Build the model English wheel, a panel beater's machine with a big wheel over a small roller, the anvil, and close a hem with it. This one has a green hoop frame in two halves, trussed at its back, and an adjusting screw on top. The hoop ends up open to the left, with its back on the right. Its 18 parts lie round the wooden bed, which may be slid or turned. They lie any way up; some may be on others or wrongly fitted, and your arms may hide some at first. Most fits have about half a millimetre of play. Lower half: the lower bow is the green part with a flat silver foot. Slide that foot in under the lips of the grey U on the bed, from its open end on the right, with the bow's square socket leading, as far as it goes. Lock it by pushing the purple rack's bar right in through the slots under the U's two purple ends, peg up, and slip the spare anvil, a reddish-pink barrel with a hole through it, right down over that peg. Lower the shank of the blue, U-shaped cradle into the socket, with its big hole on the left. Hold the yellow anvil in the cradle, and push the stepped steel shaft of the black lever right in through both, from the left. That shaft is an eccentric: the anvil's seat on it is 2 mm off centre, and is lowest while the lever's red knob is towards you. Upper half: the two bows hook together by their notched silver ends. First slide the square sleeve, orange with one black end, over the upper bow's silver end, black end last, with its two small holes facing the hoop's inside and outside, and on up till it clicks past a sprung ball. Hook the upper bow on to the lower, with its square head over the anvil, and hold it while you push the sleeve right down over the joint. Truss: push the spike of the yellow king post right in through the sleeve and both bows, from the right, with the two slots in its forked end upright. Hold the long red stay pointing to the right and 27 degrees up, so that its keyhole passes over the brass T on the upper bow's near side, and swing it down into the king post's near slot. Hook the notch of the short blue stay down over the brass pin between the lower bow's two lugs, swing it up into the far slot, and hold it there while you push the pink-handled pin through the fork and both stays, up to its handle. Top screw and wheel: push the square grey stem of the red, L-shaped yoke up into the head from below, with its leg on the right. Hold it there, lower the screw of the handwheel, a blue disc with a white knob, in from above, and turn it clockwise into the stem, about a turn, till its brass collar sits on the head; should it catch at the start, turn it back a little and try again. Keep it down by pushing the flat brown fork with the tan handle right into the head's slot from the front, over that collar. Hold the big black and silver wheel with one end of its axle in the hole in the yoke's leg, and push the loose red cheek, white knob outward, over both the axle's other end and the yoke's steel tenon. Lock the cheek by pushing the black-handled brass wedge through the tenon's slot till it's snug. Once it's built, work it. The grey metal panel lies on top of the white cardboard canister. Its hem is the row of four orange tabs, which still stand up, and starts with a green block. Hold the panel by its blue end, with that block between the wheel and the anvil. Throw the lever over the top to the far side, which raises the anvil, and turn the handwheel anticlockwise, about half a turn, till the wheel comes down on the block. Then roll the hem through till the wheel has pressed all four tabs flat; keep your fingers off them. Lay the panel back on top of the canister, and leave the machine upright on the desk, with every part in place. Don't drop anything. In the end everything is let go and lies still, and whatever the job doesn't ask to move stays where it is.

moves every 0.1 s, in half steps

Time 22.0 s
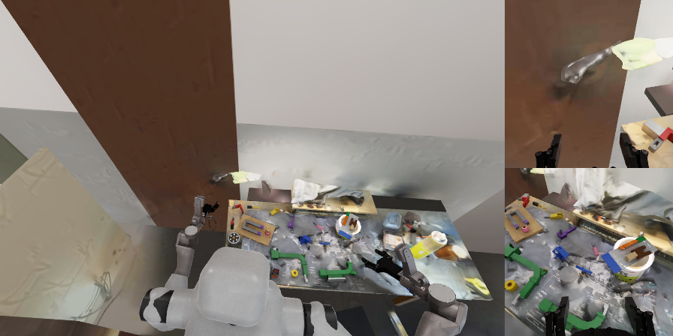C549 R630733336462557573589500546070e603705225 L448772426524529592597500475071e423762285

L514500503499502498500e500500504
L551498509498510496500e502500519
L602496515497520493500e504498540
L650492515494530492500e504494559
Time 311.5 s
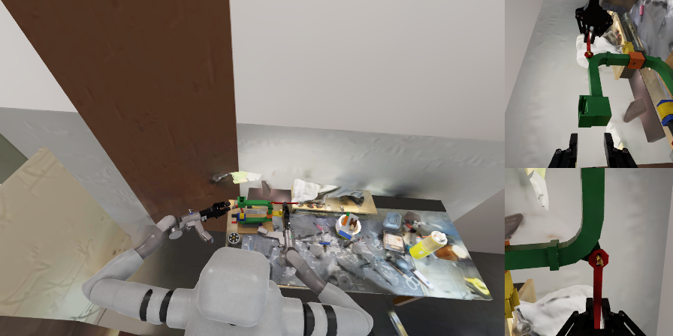C549 R547738402501492600505400492010e602742278 L479733394589510544496599487031e371719300

R500506500500500511491
R500506500500500511491
R500508500500500515491
R499510498499500518491
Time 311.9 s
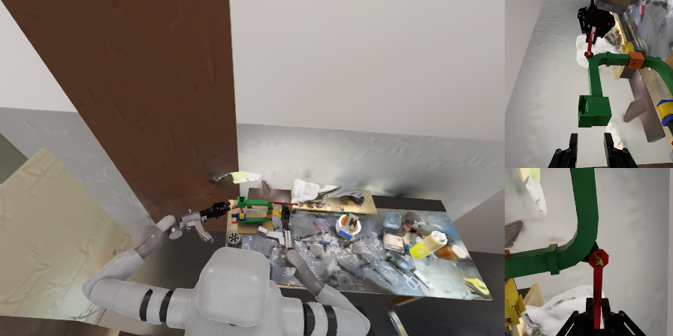C549 R547739402501492600515401492010e600744276 L479733394589510544496599487031e371719300

R500506500498502510491
R500506500500502511491
R497508499500500515491
R497510499499500518491
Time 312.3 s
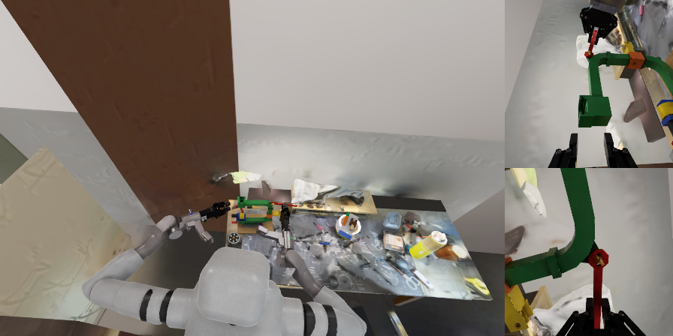C549 R546741401503492600524403492010e597746274 L479733394589510544496599487031e371719300

R500506500500500511491
R500506500500500511491
R498508501498500516491
R497510499499500518491
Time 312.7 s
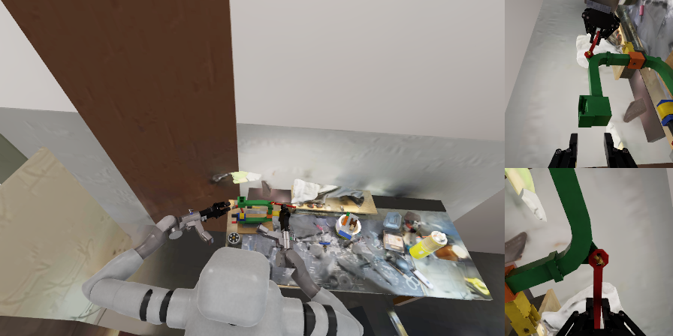C549 R546742401503493600533406492010e594748273 L479733394589510544496599487031e371719300

R497506499500502511491
R498506501500502511491
R498508501500500515491
R497510499499500518491
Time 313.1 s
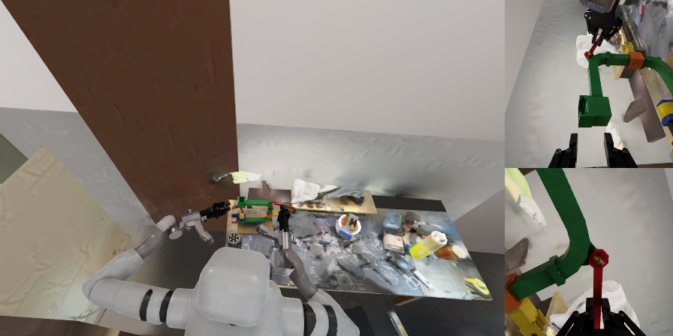C549 R545743402504493600542410492010e591751272 L479733394589510544496599487031e371719300

R497506499500500511491
R497506499500500511491
R498508501498500516491
R496508500499500518491
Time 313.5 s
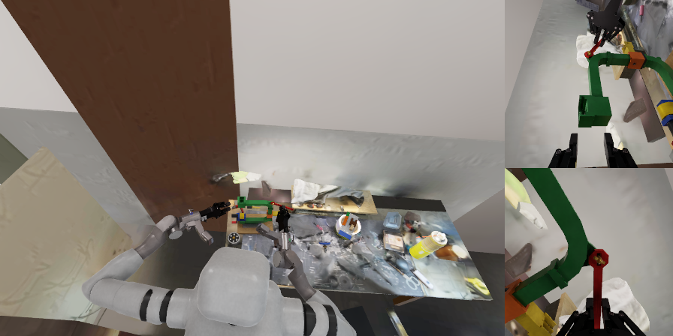C549 R545745401505494600551414492010e588752270 L479733394589510544496599487031e371719300

R497504499500502511491
R497506499500502511491
R496506500500500515491
R496508500499500518491
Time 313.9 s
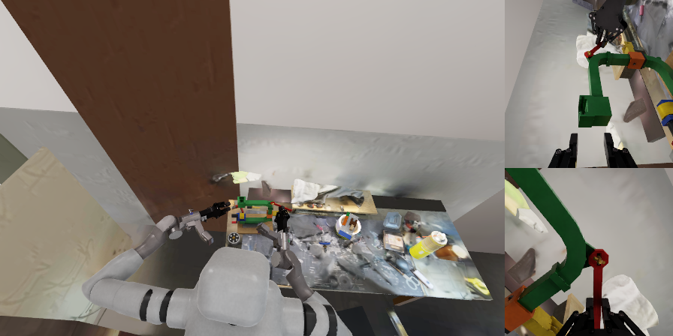C549 R544746401506495600559420492010e585754269 L479733394589510544496599487031e371719300

R498504501498500512491
R497506499500500511491
R496506500500500515491
R494508501499502518491
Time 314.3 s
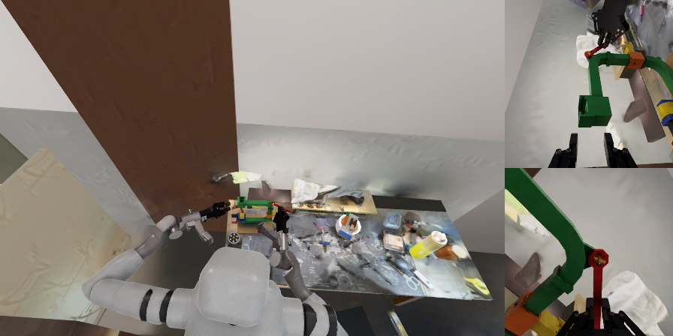C549 R543747401506495600567426492010e582755268 L479733394589510544496599487031e371719300

R496504500500502511491
R496504500500500511491
R496506500500500515491
R494506501499500518491
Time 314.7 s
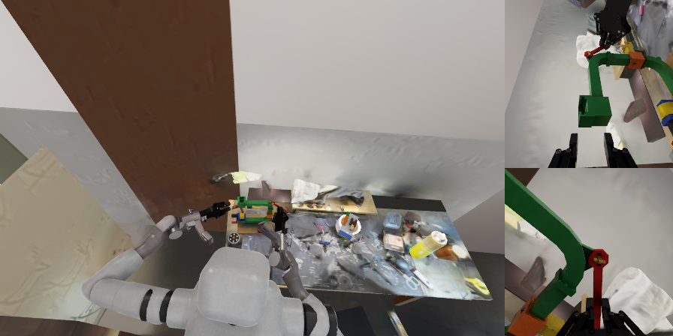C549 R542748401507496600574433492010e579757267 L479733394589510544496599487031e371719300

R496504500498500512491
hold
hold
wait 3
R498502501500500504491
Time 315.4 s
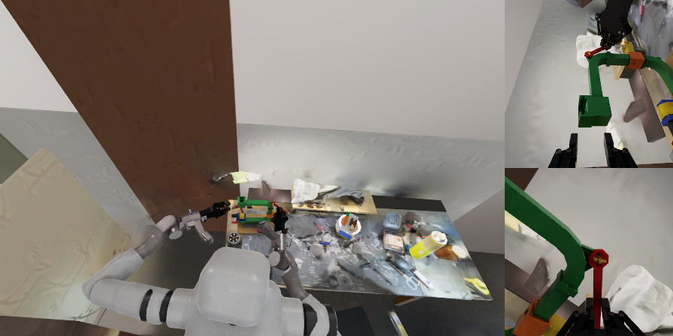C549 R542748401507497600576436493010e578757267 L479733394589510544496599487031e371719300

hold
R498502501500500504491
R497504499499500509491
R496504500499500513491
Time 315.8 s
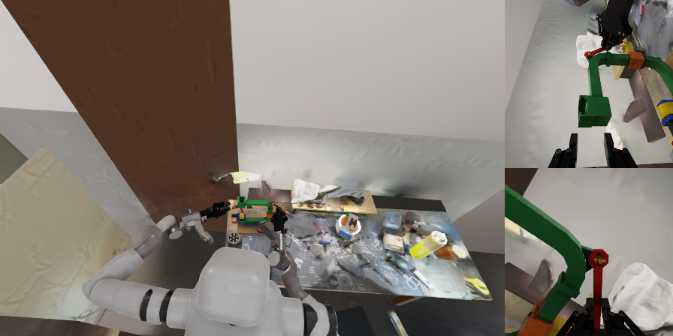C549 R541749401507498600580440493010e576758266 L479733394589510544496599487031e371719300

R494504501500502515491
R494504501501502517491
R494506501500500515491
R496504500499500513491
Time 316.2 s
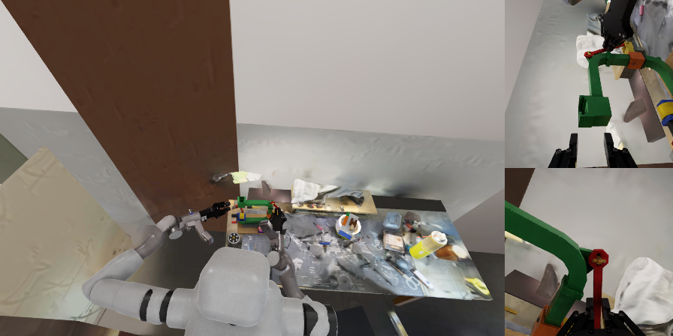C549 R540750401508499600586450493010e573759265 L479733394589510544496599487031e371719300

R496504500499500513491
R496504500500500511491
R496504500501500506491
R497504499
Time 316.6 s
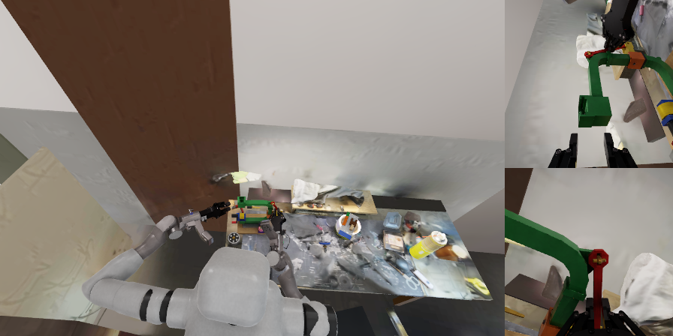C549 R539750401508499600589455493010e571760264 L479733394589510544496599487031e371719300

hold
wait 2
R498500501500500500514
hold
R499500498
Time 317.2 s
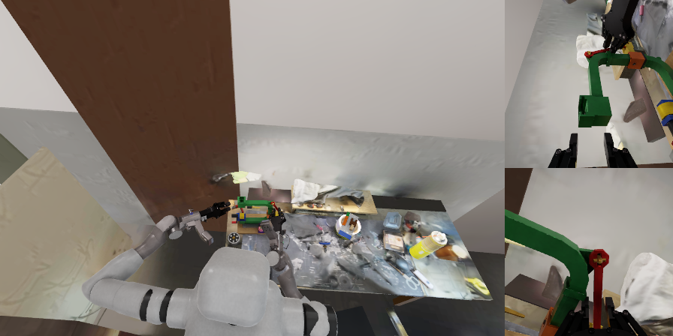C549 R539750401508499600589456493021e570760264 L479733394589510544496599487031e371719300

R499500498500500500495
R499500498500500500493
R499498498500500500495
R499498494
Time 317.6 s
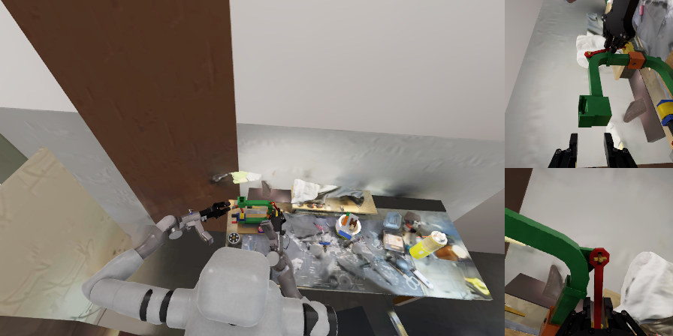C549 R539751401508500600589456493016e571760264 L479733394589510544496599487031e371719300

R498498490
R498498490
R499498494
R499498494
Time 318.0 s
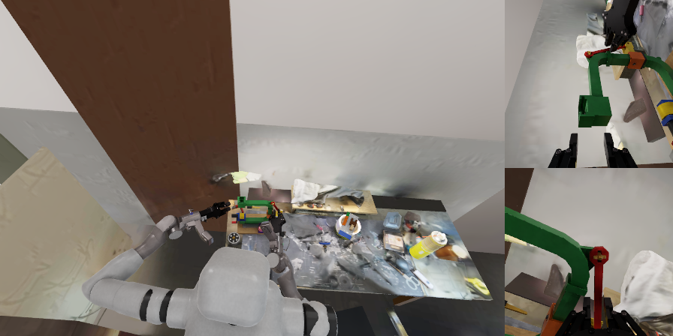C549 R538751399508500600590456493016e571759263 L479733394589510544496599487031e371719300

R499498492
R498498490
R500498489
R499498492
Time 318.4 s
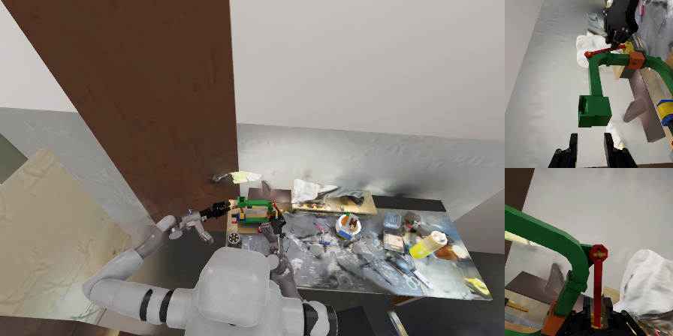C549 R538751397508500600589456493016e571759261 L479733394589510544496599487031e371719300

R499498492
R499498492
R498498490
R498498490
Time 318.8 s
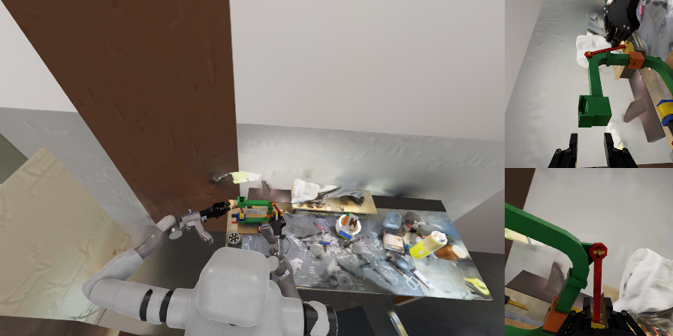C549 R538751396508500600589456493016e571759260 L479733394589510544496599487031e371719300

R499498492
R500496496
R499496498
hold
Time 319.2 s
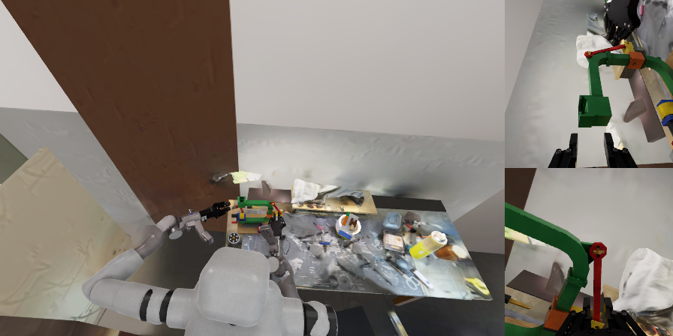C549 R538751395508500600589456493016e572758259 L479733394589510544496599487031e371719300

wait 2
R511500495
R522502491497500499500
R528506490
R528504490497498499500
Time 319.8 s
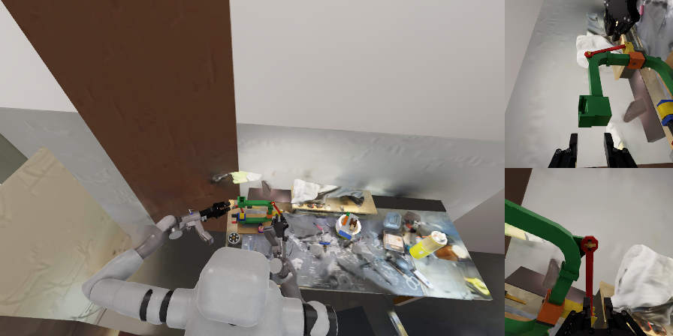C549 R542751393507501600589455494016e575757257 L479733394589510544496599487031e371719300

R525504492
R525504493493498499500
R525508493487496499500
R531502491487496499500
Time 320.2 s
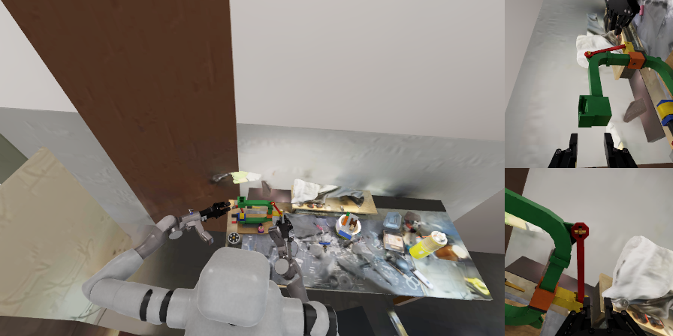C549 R547753392505508600589455499016e579754254 L479733394589510544496599487031e371719300

R531502491487496499500
R525502493488498498500
R525504493488496498504
R525506493485496500500
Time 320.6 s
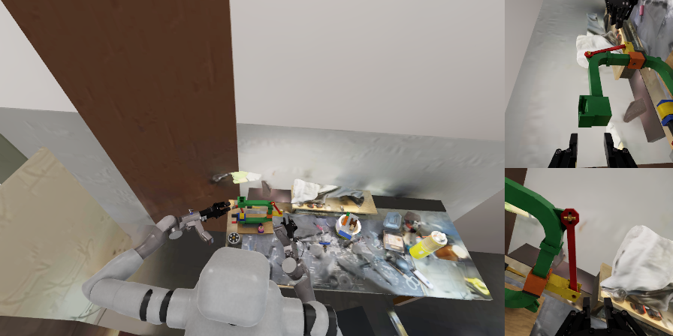C549 R552755390502518598589455507018e584752252 L479733394589510544496599487031e371719300

R532504493484496498500
R530502494486496497500
R526502495490498498500
R523504497488496498500
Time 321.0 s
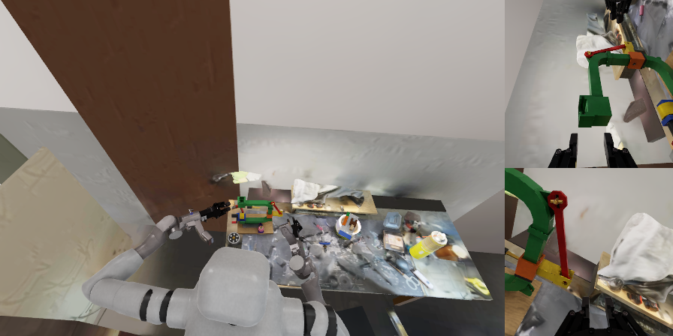C549 R557756389499528596588455514019e589749252 L479733394589510544496599487031e371719300

R527508497487494499500
R532504497487496499500
R531506496486496497500
R523502499490496498500
